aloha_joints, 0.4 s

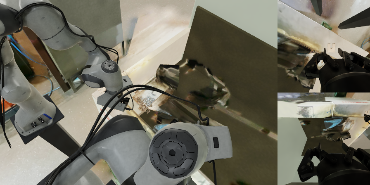R joints -4 -63 -7 -160 -3 126 -10, 351 -371 399, 50 2 -87, -3 100 0, 88. L joints -1 13 -33 -150 21 160 -84, 342 56 28, 1 0 -100, -50 87 0, 55. Camera 98 -395 972, 35 39 -85, 74 -67 -1
[-0.019, 0.223, -0.572, -2.611, 0.371, 2.795, -1.469, 0.63, -0.062, -1.105, -0.128, -2.784, -0.045, 2.208, -0.174, 1.00]

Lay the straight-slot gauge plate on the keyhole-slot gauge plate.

[-0.044, 0.261, -0.540, -2.602, 0.415, 2.817, -1.495, 0.63, -0.062, -1.105, -0.128, -2.784, -0.045, 2.208, -0.174, 1.00]
